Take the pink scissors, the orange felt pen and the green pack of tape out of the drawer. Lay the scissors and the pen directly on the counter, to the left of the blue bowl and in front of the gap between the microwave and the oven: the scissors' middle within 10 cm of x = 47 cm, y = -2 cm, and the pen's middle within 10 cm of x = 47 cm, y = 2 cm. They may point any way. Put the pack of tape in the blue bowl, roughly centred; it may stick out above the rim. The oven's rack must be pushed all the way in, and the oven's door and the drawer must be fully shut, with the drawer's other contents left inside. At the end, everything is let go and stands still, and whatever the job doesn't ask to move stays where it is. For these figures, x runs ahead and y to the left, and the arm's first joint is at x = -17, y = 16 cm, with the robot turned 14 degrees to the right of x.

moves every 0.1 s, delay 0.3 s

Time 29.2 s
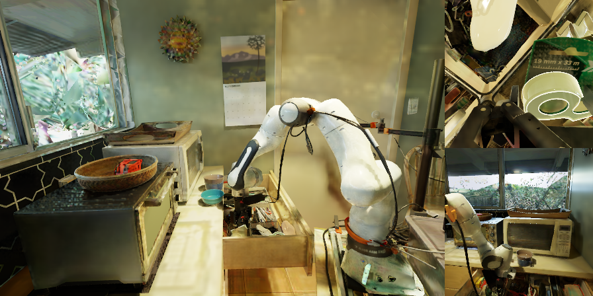C513 R520669494500597477426485434073e577518454

R501498499
R501498499
R502498499
R502498499
R501498499
R501498499
R502498499
R502498499499500500460
R502498499499500500460
R502498500500500500460
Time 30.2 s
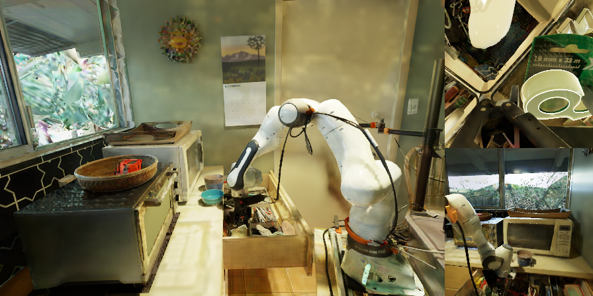C513 R519670494500597477426484434073e576519454

R501498500500500500460
R501499500500500500460
R502499500500500500460
R502499500500500500460
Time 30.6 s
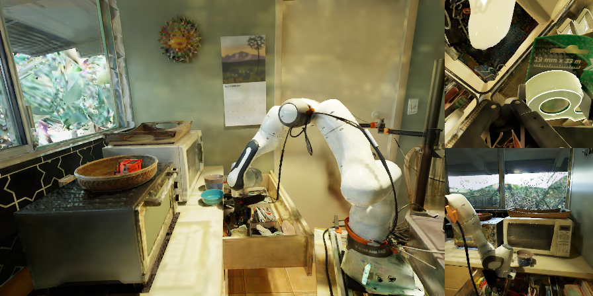C513 R519670494500597477426484434058e576519454

hold
hold
hold
hold
